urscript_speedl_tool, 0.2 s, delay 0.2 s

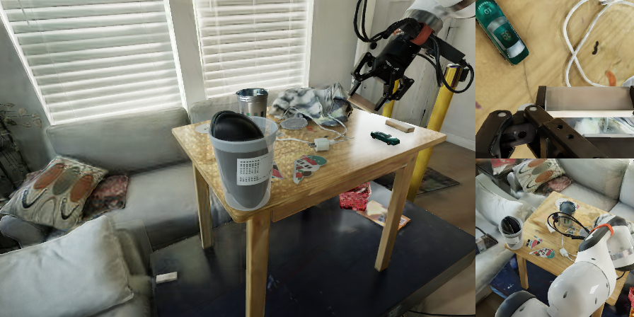R 317 200 637, -55 83 -10, -83 -52 18, 74. Camera 284, -3 48 88, 100 7 0

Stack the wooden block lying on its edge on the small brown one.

speedl(in_tool([-0.024, -0.052, -0.041, -0.11, 0.20, 0.72]), a=5)
rq_move(85)
